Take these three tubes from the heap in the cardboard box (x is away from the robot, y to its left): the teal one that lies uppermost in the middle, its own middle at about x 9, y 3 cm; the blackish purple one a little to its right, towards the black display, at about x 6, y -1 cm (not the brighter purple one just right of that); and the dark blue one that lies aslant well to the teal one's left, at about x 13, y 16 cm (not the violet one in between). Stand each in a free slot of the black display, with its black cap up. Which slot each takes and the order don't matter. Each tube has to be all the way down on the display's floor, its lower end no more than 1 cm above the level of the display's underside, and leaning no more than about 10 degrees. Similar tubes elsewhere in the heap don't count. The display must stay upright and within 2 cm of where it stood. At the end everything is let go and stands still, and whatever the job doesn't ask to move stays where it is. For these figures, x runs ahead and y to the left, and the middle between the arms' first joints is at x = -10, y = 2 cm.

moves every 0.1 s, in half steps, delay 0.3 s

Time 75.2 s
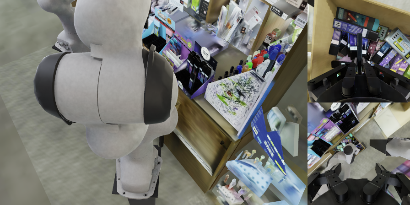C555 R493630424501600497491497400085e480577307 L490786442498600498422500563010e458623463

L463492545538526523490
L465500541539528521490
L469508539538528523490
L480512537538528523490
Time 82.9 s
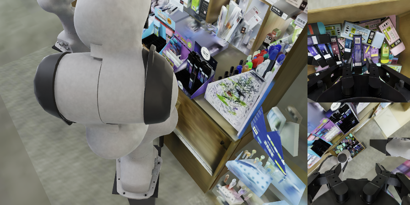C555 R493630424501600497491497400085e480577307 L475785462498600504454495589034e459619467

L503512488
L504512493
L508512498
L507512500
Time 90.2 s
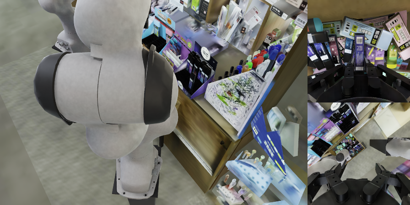C555 R493630424501600497491497400085e480577307 L476793462498600499453500588021e465628472

hold
L499456494
L498408492
L503364492502498497490
L504334493503496492490
L512322501510494478490
L515322506516490465490
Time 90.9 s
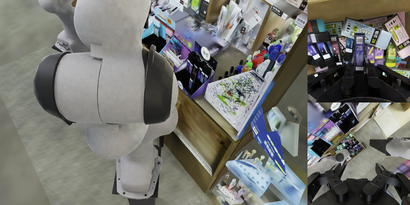C555 R493630424501600497491497400085e480577307 L477790462498600498453500588021e465626472

L520332506520486456490
L521340497520486453490
L532354485516486451490
L546366483516484451490
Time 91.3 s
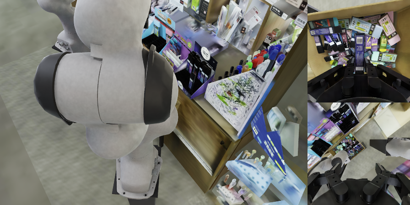C555 R493630424501600497491497400085e480577307 L482765463509599504453501588021e448603470

L569378477517484449490e294514412
L589386471518484445490e299552405
L608392462520488441490e305592395
L624400456525490437490
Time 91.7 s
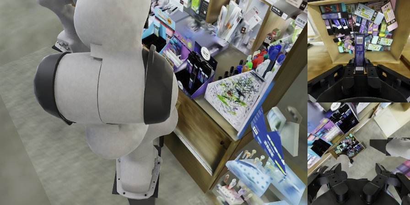C555 R493630424501600497491497400085e480577307 L486746462529595513450503586021e422592459

L638404453528490437490
L643404452529490435490e355696393
L643402452529490432490
L639400451529490432490
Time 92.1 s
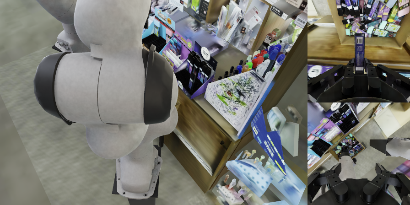C555 R493630424501600497491497400085e480577307 L498728458548584523444510582021e394598448

L633400450529490432490
L630398448528490434490
L617414451525492437490e476716464
L601434457523494445490
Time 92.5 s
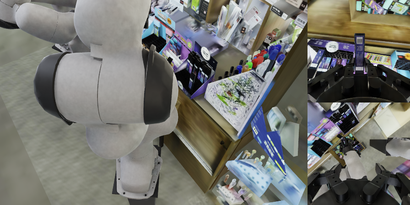C555 R493630424501600497491497400085e480577307 L513716453564569534442514581021e379616438

L583456467519496455490
L560474475512498467490
L548496486508500474490
L539510492505500479490e523560494
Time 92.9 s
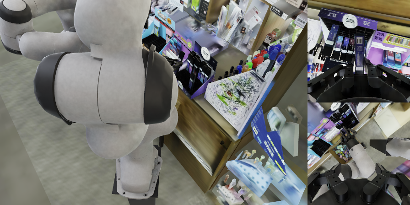C555 R493630424501600497491497400085e480577307 L529703448577546545442520579021e373641432

L532520495502500482490e525544495
L529526493500500486490
L528526490499502487490
L529526489499504487490
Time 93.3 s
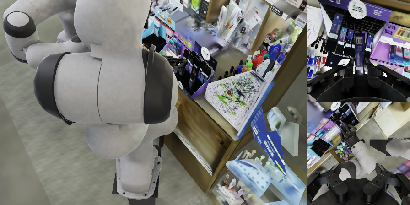C555 R493630424501600497491497400085e480577307 L535700448581533549443524579021e375654431

L529524489501504488490e521538497
L529526489502506487490e523536498
L526522486501506488490
L523518484500506490490
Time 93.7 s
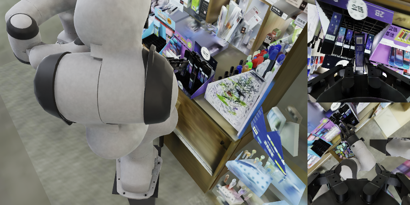C555 R493630424501600497491497400085e480577307 L536703449581531550442526577021e377655431

L518514483500506493490
L517512482500506493490
L517512482500506493490
L517512482500506493490
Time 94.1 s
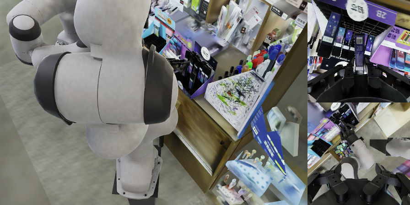C555 R493630424501600497491497400085e480577307 L537704450581529551442527577021e378656430

L516512484502506494490
L513508492501504496490
L508504496
hold
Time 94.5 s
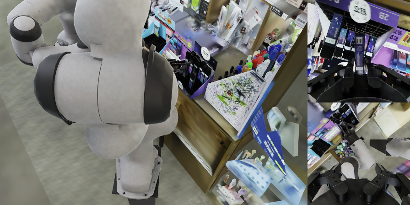C555 R493630424501600497491497400085e480577307 L538705448582528549444528578021e378657430

hold
L497496498
L496496499
L496496499
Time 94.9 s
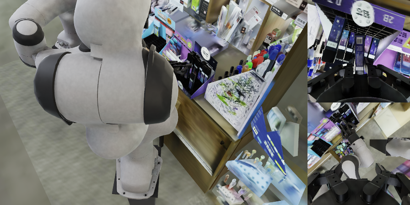C555 R493630424501600497491497400085e480577307 L540706448584526548446529579021e379661430

L496496499
L496498499
L496500499
L494502501
L494502501
L494502501
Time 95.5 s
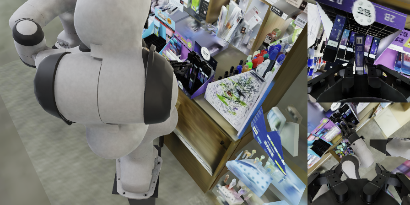C555 R493630424501600497491497400085e480577307 L540705448584525548446529579021e379661430

L494502501
L494502501
L496502502
L496502502
L497500505
L498500506
